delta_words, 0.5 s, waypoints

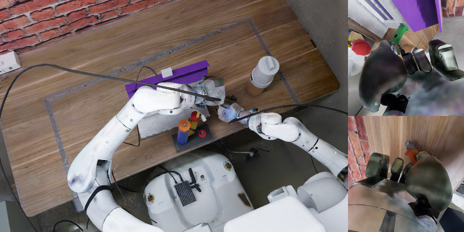R 239 1324 457, 13 92 37, 94 0 -33, 9, tips 44 -151 235, 44 -168 235, 32 -140 150, 53 -143 142, 67 -149 120. L 120 1075 409, -10 94 31, 94 -2 35, 35, tips -9 144 239, -8 191 237, 4 149 142, 22 153 132, 41 163 118. Camera 1357, 0 95 30, 100 0 0

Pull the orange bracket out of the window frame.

R right 0 close 9t500500500i500500500m500500500 L right 12 down 13 away 4 tipaway 2 cw 2 tipleft 2 close 1m500500500r500500500
